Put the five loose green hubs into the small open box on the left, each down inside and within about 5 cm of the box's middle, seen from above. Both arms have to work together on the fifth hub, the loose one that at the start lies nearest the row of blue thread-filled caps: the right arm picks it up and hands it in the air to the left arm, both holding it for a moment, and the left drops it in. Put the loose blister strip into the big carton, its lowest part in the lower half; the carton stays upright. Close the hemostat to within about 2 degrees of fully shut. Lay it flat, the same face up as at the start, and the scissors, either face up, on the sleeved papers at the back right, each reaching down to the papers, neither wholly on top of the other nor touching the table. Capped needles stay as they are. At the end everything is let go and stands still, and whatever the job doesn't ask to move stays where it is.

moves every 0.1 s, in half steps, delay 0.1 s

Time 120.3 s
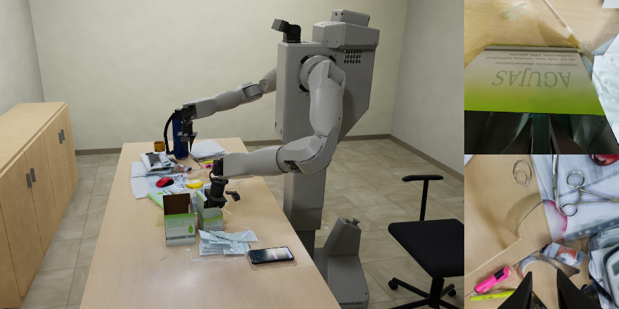C520 R441687783500600499400500503022e531623842 L479706634479598497535505407015e570618570

hold
hold
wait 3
L504480500
L508462501
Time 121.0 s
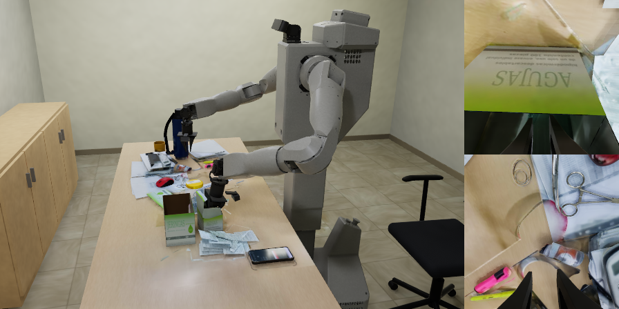C520 R441687783500600499400500503022e531623842 L479706634479598497535505407015e570617569

L512430503
L516408498
L510404501
L510412505
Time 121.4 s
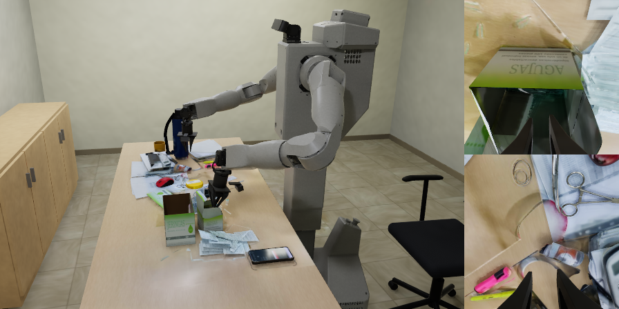C520 R441687783500600499400500503022e531623842 L483694636481598498535505406015e571613567

L509442525500502500500
L507462543500502498500
L502488577502504496500
L499506600502504496500
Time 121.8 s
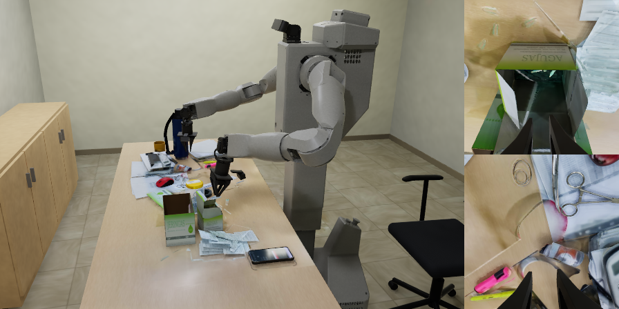C520 R441687783500600499400500503022e531623842 L485684641482598496535503406015e569613568

L498522625503506494500e442584566
L501530639503506494500e439590580
L498534645503506494509e434588591
L505538655503506490509e429584599
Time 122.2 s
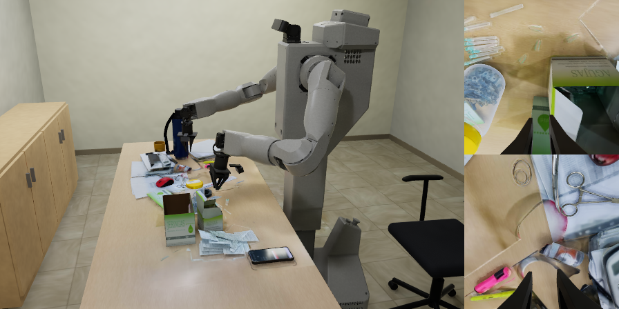C520 R441687783500600499400500503022e531623842 L484686660484599497532503405016e560624577

L505538661503506490507e424578608
L500536669503506492500e421572618
L499538673503506492500e420564626
L497534679503506492500e417558636
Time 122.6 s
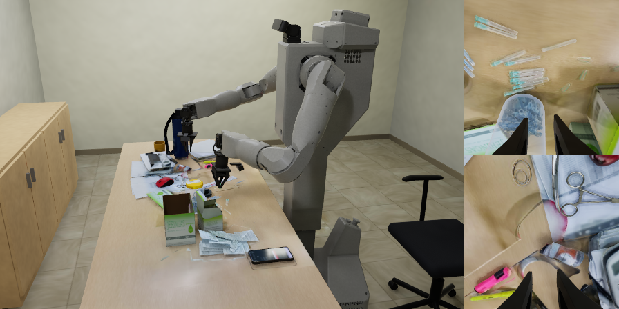C520 R441687783500600499400500503022e531623842 L486694683490600499530502405023e550636593

L496534683501506492500e416550644
L497536689501508492500e417542652
L499536691501508492500e420536658
L499536695501508492500e424528665
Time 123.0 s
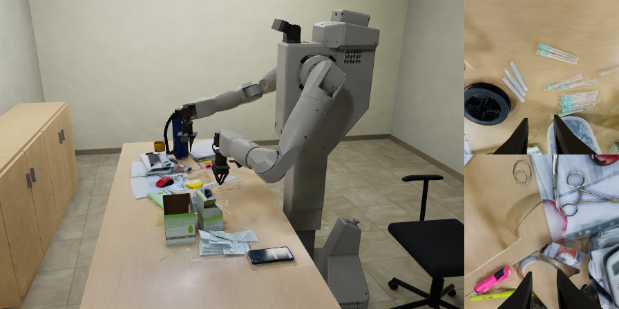C520 R441687783500600499400500503022e531623842 L486700706495600499527501404023e539643611

L498540683501506492500e432522660
L499542673501506492500e443514653
L499550639501504494500e458510626
L500556607e471508599
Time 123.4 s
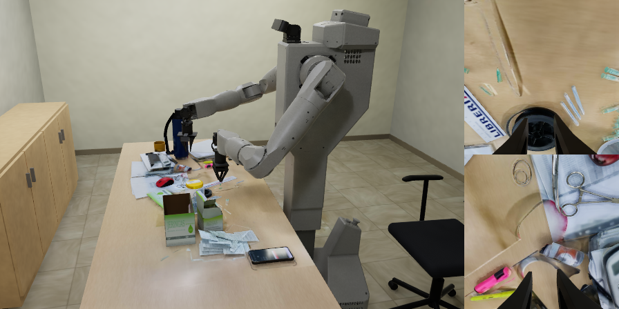C520 R441687783500600499400500503022e531623842 L485707729499600499525500403023e531646630

L499548560e486504559
L498534520
L493518491
L495508489
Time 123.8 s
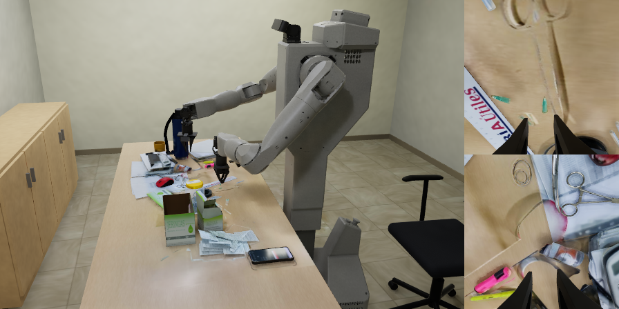C520 R441687783500600499400500503022e531623842 L486715741500600500523500403023e528648642

L498500496
hold
hold
L498510500
L498520500
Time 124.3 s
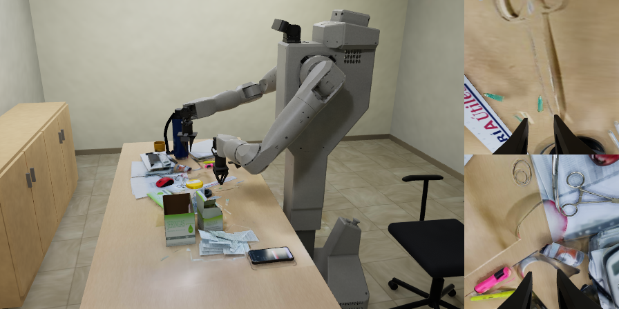C520 R441687783500600499400500503022e531623842 L485716740500600500524500403023e528648642

L498520500
L500520498
L504518502
L504518502
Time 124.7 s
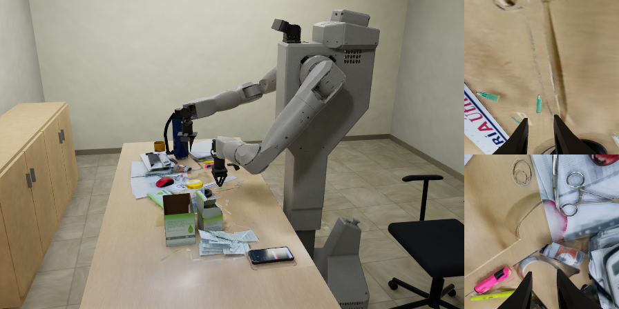C520 R441687783500600499400500503022e531623842 L484719740499600500525500403023e528648642

L504512500e494494499
L502512500e494494499
L502514500
L492508499
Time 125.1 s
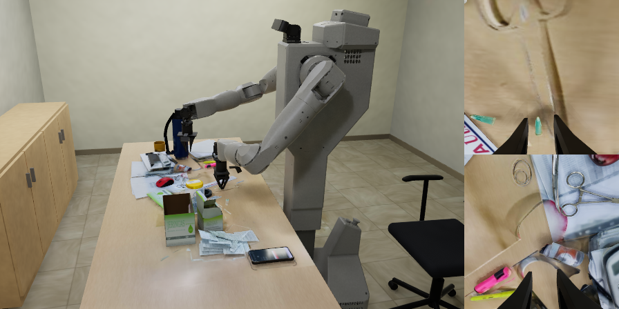C520 R441687783500600499400500503022e531623842 L487723740501600499524499403023e528648642

L496504500
hold
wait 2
L498500502502502500495
L498500502502502500495
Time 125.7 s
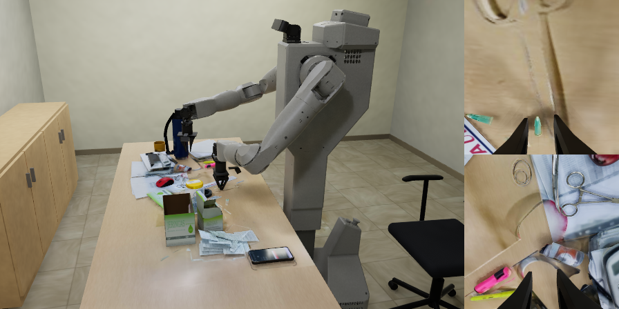C520 R441687783500600499400500503022e531623842 L486723740500600500524500403022e528648642

L498500500500500500492
L500500498498500498492
L498500500500500500493
L498500500500500500495
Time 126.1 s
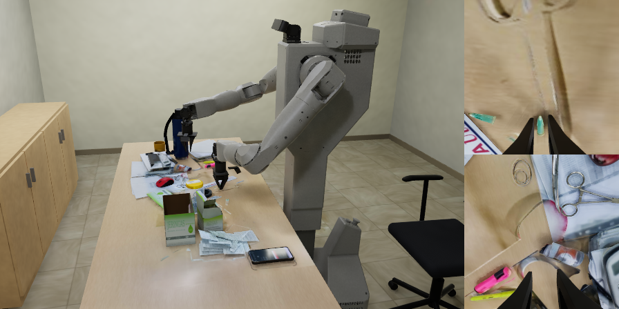C520 R441687783500600499400500503022e531623842 L486723740500600500524500403011e528648643

L500500498500500500495
L502500500500500500495
L500500500500500500495
L500500500500500500495
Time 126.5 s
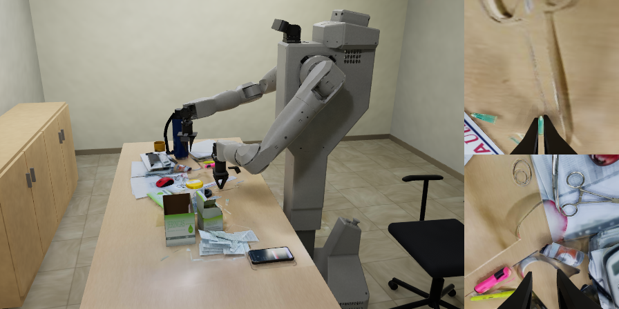C520 R441687783500600499400500503022e531623842 L486723740500600500524500403005e528648643

L500498500500500500496
L500498500500500500506
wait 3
L500480500
L500460500
L499436492
L496422481
L495432453500498502500
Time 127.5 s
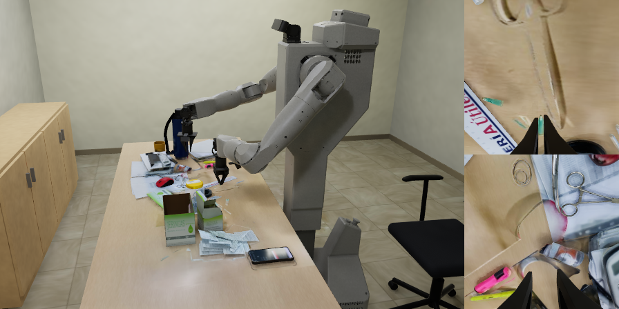C520 R441687783500600499400500503022e531623842 L486715740501600500523500403005e527646640

L494450429500496504500
L495466395499494506500e501462396
L498470371497494506500e511454377
L492466352497494508500
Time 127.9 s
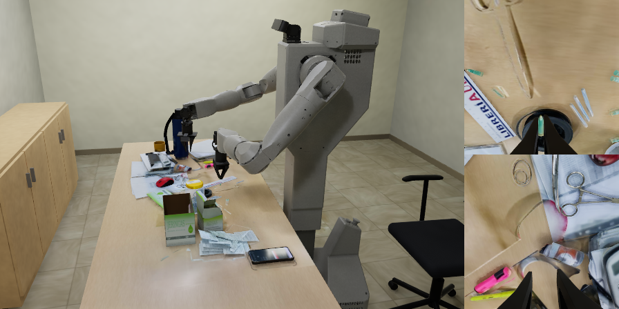C520 R441687783500600499400500503022e531623842 L486705727498600501524501403005e527641626

L493464346499494510500e539448363
L497462343499494510500e549444363
L498458335499494510500e560438360
L499456325499494510500e572432359
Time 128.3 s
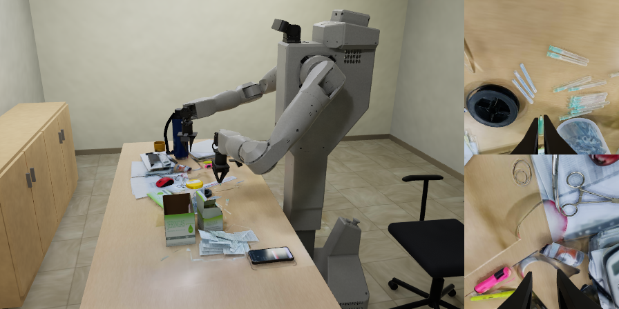C520 R441687783500600499400500503022e531623842 L485699704493600500528502404005e532633605

L498454317499494510500e584426358
L498452317497494510500e591424365
L500462351497494508500e576438396
L500462353497494508500e581434400
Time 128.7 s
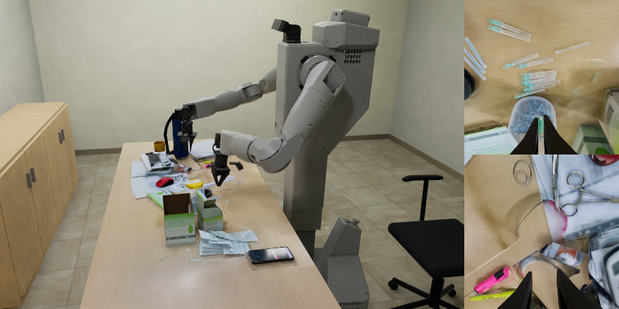C520 R441687783500600499400500503022e531623842 L485693679489599499530503405005e543623586

L500472389497496506500e562450428
L500472389499496506500e566448433
L500482426
L503480418498496504500
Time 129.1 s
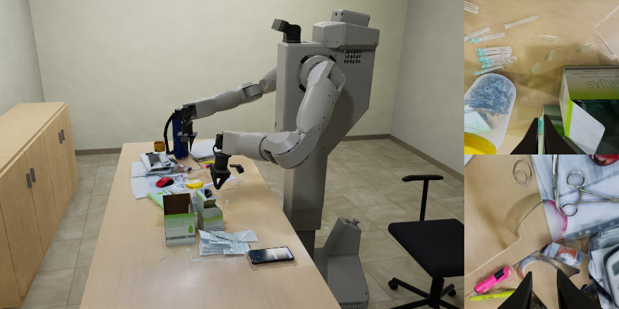C520 R441687783500600499400500503022e531623842 L484687659484599499533504406005e554614574

L502488444
L504484430500498504500
L498480411499496506500
L496494409499496506500
